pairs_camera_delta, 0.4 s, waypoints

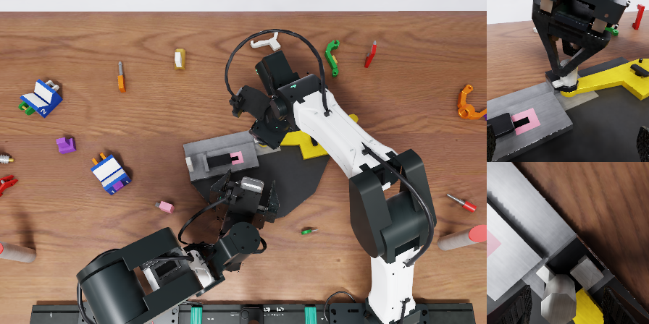R 48 -71 915, -24 17 96, 51 -82 27, 48. L 16 39 861, 26 -80 55, 96 26 -7, 94. Camera 908, 0 -32 -95

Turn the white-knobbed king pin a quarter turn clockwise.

R: position x=+3 y=+10 z=+7 rotation rx=-1.4 ry=+0.4 rz=+0.2 grip=-1 | L: position x=+0 y=+0 z=+0 rotation rx=+0.0 ry=-0.1 rz=+0.0 grip=+1
